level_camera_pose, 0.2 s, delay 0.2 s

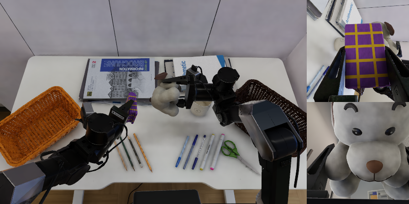R 52 636 391, -100 0 0, 0 97 -26, 87. L -66 633 330, 42 35 84, 30 -92 24, 50. Camera 873, 1 87 49, 100 -2 0
R513659348400500500500597474087 L484658332542535584530408524050

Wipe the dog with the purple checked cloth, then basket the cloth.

R507663355403506523506600500062 L462664335540552575573432508028
